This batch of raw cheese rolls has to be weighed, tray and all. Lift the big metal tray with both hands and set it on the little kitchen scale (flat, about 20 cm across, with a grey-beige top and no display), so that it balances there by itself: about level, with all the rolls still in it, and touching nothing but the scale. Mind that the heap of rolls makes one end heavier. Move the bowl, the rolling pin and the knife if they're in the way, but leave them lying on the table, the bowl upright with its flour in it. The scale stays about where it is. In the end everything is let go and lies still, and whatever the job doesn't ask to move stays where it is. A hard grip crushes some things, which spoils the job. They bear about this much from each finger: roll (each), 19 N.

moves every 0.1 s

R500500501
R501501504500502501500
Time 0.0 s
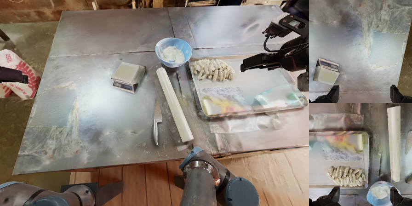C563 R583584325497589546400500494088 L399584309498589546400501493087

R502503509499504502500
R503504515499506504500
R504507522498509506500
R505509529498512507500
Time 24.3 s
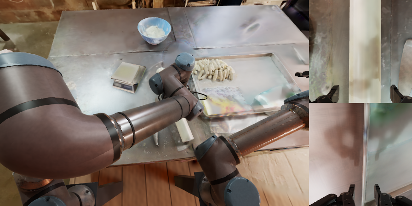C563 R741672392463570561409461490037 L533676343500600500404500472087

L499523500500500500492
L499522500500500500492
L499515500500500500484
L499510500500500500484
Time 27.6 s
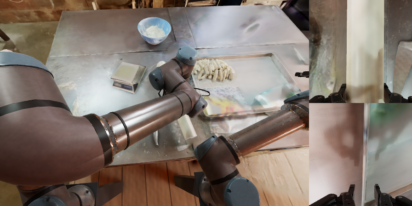C563 R741672392463570561409461490037 L533668343500600500404500472062

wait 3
L494498499500498500490
L480496498500494500490
L457494495500487500490
L429490490500479500490
L402489483500470500490
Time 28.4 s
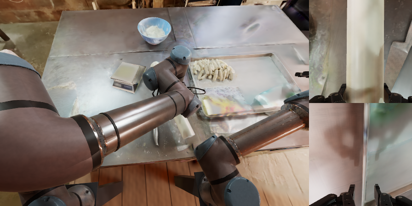C563 R741672392463570561409461490037 L524667342500600500407500463062

L378490473500462500490
L399493475500469500490
L386497465500464500490
L376502454500460500490
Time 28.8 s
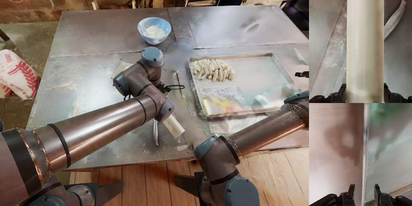C563 R741672392463570561409461490037 L497665336500600500422500438062

L399503460500468500490
L387508448500463500490
L381514437500460500490
L405512447500468500490
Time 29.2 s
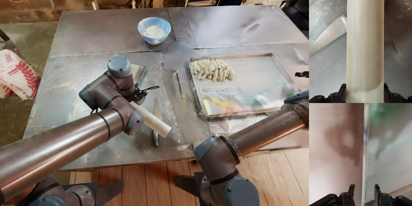C563 R741672392463570561409461490037 L470666325499600500444500417062

L398518436500464500490
L399523429500463500490
L398528422500462500490
L422524437500470500490
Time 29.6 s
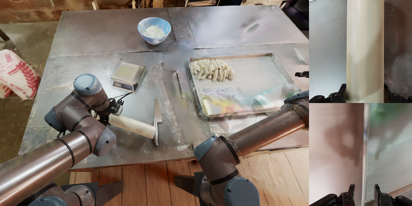C563 R741672392463570561409461490037 L445671309499600500472500404062

L431525440500472500490
L444523448500477500490
L456519457500481500490
L470513470500487499490
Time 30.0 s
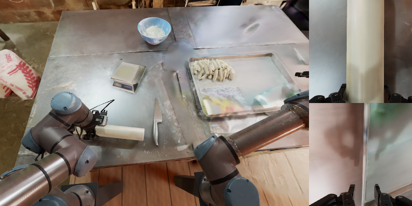C563 R741672392463570561409461490037 L431676296499600500492500400062

L482508481500492499490
L490505489500496499490
L495503494
L498502497
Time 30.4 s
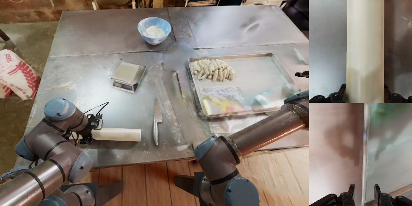C563 R741672392463570561409461490037 L427678293500600500497500400062

hold
hold
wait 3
L500504501
L500508501
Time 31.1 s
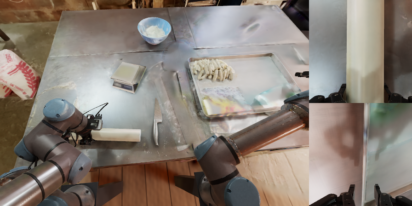C563 R741672392463570561409461490037 L427678293500600500497500400062

L500510501
L500511500
L500509499500500501525
L500506499500500501525
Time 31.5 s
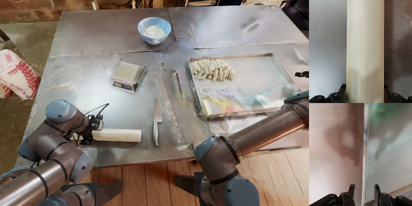C563 R741672392463570561409461490037 L427681293500600500497500400062

L500503499500500501525
L499501500500500500525
L499493500500500500522
L499486499500500500507
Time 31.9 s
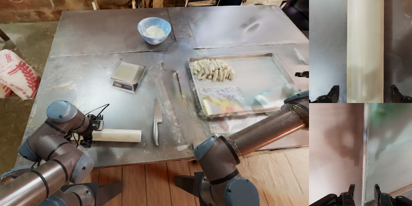C563 R741672392463570561409461490037 L427681293500600500497500400087

L499462499
L500441500
L500447500
L500460500
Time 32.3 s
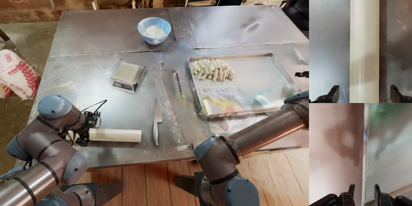C563 R741672392463570561409461490037 L427670293500600500497500400087

L499476499
L500487500
L500494500
L500497500
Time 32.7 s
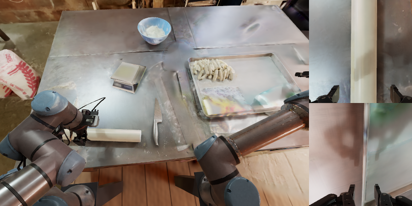C563 R741672392463570561409461490037 L427666293500600500497500400087

hold
hold
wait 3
L502499503
L509495510500503499500
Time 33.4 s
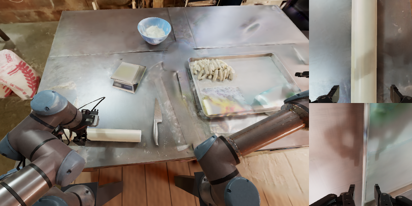C563 R741672392463570561409461490037 L427665293500600500497500400087

L520488522501507498500
L534480537501512497500
L550473553502517496500
L566467568503521495500
